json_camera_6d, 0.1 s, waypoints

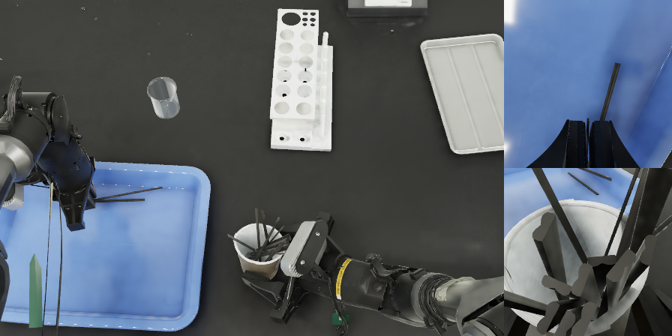R 17 127 865, -80 -14 58, 45 -78 43, 54. L -246 45 916, 4 48 87, -19 -86 48, 1. Camera 862, -4 -48 -87
{"right": {"position": [0.017, 0.127, 0.865], "rotation": [-0.390, -0.607, -0.693, 0.448, -0.782, 0.433], "gripper": 0.054}, "left": {"position": [-0.246, 0.045, 0.916], "rotation": [-0.981, 0.186, -0.057, -0.190, -0.856, 0.481], "gripper": 0.001}}

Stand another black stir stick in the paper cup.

{"right": {"position": [0.017, 0.127, 0.865], "rotation": [-0.389, -0.606, -0.694, 0.445, -0.783, 0.434], "gripper": 0.054}, "left": {"position": [-0.246, 0.038, 0.909], "rotation": [-0.981, 0.189, -0.053, -0.192, -0.866, 0.462], "gripper": 0.000}}
